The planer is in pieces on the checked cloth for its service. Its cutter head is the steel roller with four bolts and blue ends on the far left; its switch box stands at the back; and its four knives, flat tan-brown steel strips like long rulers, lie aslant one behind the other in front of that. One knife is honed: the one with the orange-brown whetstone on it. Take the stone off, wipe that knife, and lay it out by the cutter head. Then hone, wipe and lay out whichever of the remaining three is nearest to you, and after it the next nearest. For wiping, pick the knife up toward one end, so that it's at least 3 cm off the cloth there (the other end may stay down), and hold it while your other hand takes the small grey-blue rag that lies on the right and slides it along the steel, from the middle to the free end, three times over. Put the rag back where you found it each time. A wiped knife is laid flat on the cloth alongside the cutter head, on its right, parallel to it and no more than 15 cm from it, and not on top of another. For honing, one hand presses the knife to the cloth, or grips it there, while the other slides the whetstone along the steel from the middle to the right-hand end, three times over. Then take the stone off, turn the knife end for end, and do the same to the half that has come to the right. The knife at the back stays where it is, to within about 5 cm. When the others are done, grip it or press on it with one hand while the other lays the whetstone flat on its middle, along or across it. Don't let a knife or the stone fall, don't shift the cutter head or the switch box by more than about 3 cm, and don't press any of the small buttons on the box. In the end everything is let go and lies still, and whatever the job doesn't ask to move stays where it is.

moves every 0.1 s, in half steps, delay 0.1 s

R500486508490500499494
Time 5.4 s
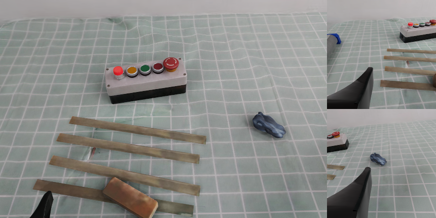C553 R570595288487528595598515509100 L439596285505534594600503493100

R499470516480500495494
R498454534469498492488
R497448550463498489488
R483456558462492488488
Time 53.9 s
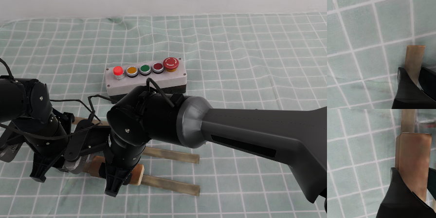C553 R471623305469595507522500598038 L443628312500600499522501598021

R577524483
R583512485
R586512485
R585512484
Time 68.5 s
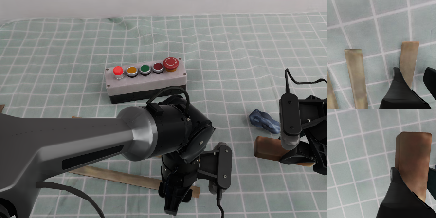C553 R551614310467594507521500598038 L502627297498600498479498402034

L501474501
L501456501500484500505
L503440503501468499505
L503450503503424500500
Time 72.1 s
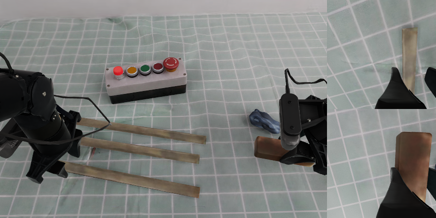C553 R551614310467594507521500598038 L447622308498600497531503595039

L487494507503490497500
L487494507503490497500
L490494507503492497500
L497494506503494497500
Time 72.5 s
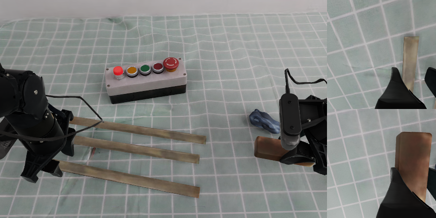C553 R551614310467594507521500598038 L444622309498600497526503596039

L502494504
L503494506
L503494506
L504494504
L504494504
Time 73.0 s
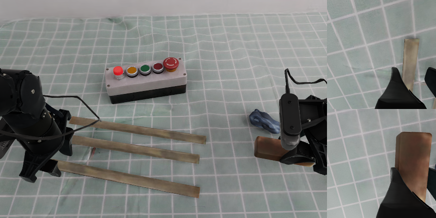C553 R551614310467594507521500598038 L443622309499600497525503597039

L502494504
L502496504
L500496503
L500498503
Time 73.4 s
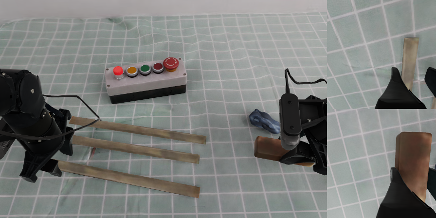C553 R551614310467594507521500598038 L444621309499600498524502597039

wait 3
R477500498 L499516501500498500500
R455500495 L497532503500496500500
R433502494 L496546502499494501500
R422502497 L497558494496492502500
R421502502 L497544489494494500500
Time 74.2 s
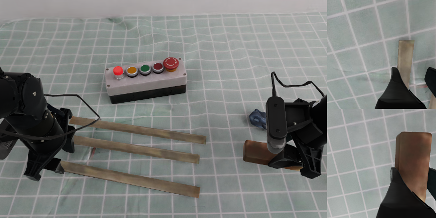C553 R543614307466594504520503598038 L444624311500600501523499597039

R419502503 L497528489494496500500
R419502503 L497516489493498502500
R418502502 L498514487493498502500
R418502502 L498514487493498502461
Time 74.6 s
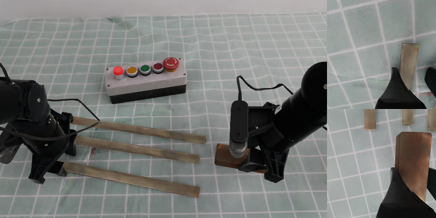C553 R530614306467594504520503598038 L443627311500600501521499598039

R418502502 L498512487494500500461
R417502503 L498510490496500502476
R415500502506500500500 L498510490496500502495
R415500502506500500500 L498510490
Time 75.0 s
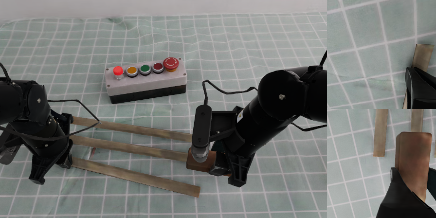C553 R516615305468595503520503598038 L443628311500600500520500598000

R415500502506500500500 L500510492
R415500502507500501500 L500510492
R414498500507500501500 L500508492
R412498502507500501500 L498508493
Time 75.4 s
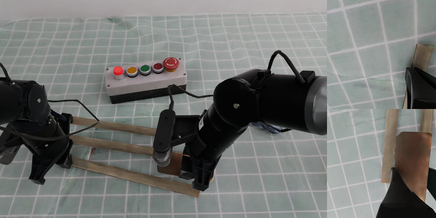C553 R503616304469595503519503598038 L443628311500600500520500598000

R411498501507502501500 L497508492
R414498498 L498508490
R418498496 L500508492
R445498497 L500508492
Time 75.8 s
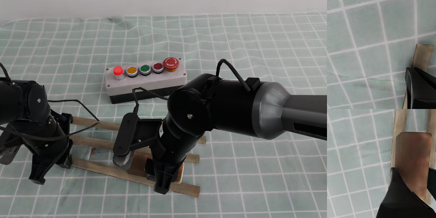C553 R488616303469595505520501598038 L443628311500600500520500598000

R452500498 L498508493
R455502501 L498508493
R452502501 L498508493
R463500501 L500508492
